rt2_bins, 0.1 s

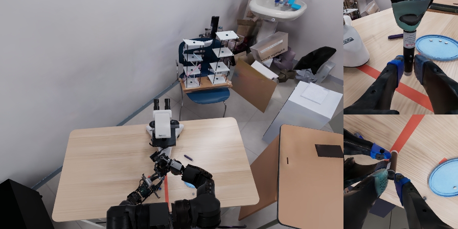R 269 4 129, 1 3 -100, 54 -84 -2, 11. L 263 11 80, 54 -84 0, -84 -54 0, 11. Camera -114 -37 1285, 56 -3 -83, -9 -100 -2

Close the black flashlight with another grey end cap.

0 128 128 129 128 128 128 255 128 127 128 127 128 128 255
